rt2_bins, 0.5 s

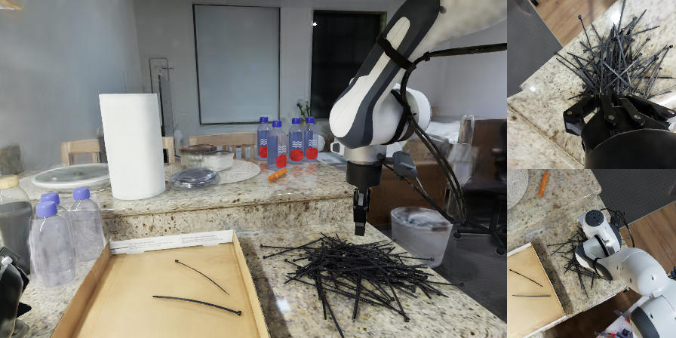R 479 -100 84, 1 -3 -100, -65 76 -2, 14. Camera 1 412 399, 87 -42 -25, -44 -90 -1

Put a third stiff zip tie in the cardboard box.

0 128 127 128 127 129 128 217
